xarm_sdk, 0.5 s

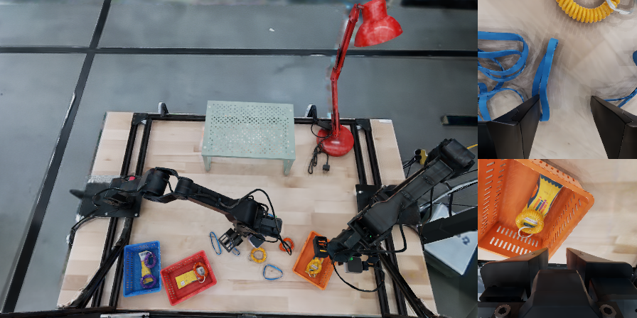R -200 -265 91, -37 11 -92, -6 -99 -10, 19. L -100 26 20, 1 2 -100, -70 71 1, 46. Camera -300 40 1019, 43 0 -90, 2 -100 1
right.set_servo_cartesian([-199.9, -265.4, 91.3, -173.9, 22.0, -1.2])
right.set_gripper_position(209)
left.set_servo_cartesian([-100.2, 25.9, 19.7, 179.6, 1.1, -135.5])
left.set_gripper_position(492)

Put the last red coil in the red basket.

right.set_servo_cartesian([-188.6, -315.6, 90.1, -174.2, 21.5, 5.6])
right.set_gripper_position(220)
left.set_servo_cartesian([-123.5, -47.2, 52.3, 182.3, -17.5, -109.8])
left.set_gripper_position(608)
